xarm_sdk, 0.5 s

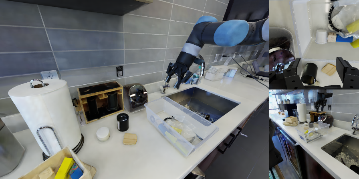R 520 6 432, 18 28 -94, -98 12 -15, 52. Camera 232 462 636, 73 -52 -45, -58 -82 2
arm.set_servo_cartesian([520.0, 6.2, 431.6, -171.1, 17.4, -94.6])
arm.set_gripper_position(519)

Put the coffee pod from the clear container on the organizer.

arm.set_servo_cartesian([546.3, 29.0, 264.0, -171.7, 17.8, -96.1])
arm.set_gripper_position(520)
